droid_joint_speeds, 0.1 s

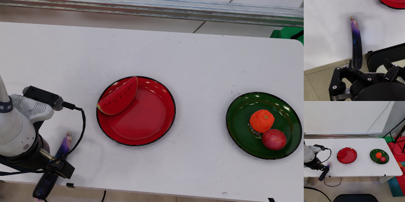R joints -97 -46 -24 -133 -34 -87 89, 200 143 110, 3 1 -100, 26 -97 -1, 88. Camera 178 -181 801, 41 29 -87, 58 -82 0

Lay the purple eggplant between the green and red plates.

[0.18, 0.25, 0.01, -0.27, 0.11, -0.04, 0.04, 0.00]
